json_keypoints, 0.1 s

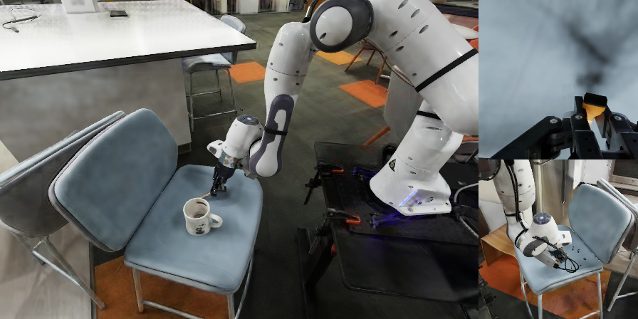R 593 -55 32, 33 11 -94, -27 96 2, 16. Camera 468 526 750, 4 -74 -68, -99 -9 4
{"arm": {"points": [553.1, -68.6, 144.0, 597.9, -72.4, 31.3, 588.2, -37.5, 32.1]}}

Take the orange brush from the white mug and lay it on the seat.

{"arm": {"points": [557.6, -72.5, 129.3, 604.2, -69.4, 18.2, 598.6, -49.8, 18.3]}}
